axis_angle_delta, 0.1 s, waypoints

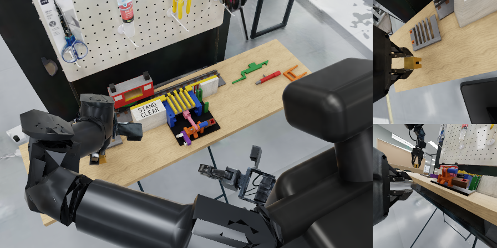R 332 61 91, 77 61 -19, 1 -31 -95, 22. L 491 370 176, 8 25 -96, -95 30 0, 30. Camera -75 335 1080, 50 -26 -83, -45 -89 0

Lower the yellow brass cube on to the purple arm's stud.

right position: 1.4 5.7 -1.8; rotation: -0.57 -0.07 0.82 8.2; gripper: 2.2
left position: -1.6 -6.6 0.7; rotation: -0.64 0.68 -0.37 0.2; gripper: 0.0
